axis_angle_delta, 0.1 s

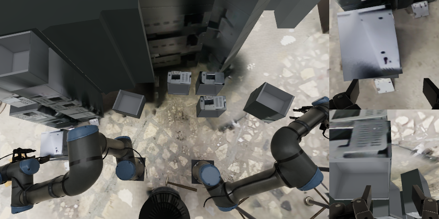R 407 -848 298, 33 55 -77, -85 52 1, 58. L 60 794 365, 32 10 -94, 8 -99 -8, 87. Camera 76 -26 1376, 30 5 -95, 4 -100 -4

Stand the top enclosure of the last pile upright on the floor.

right position: 0.9 1.5 -2.1; rotation: -0.14 -0.69 0.71 0.1; gripper: 5.8
left position: 0.0 0.0 0.0; rotation: -0.98 0.20 -0.05 0.1; gripper: 8.7
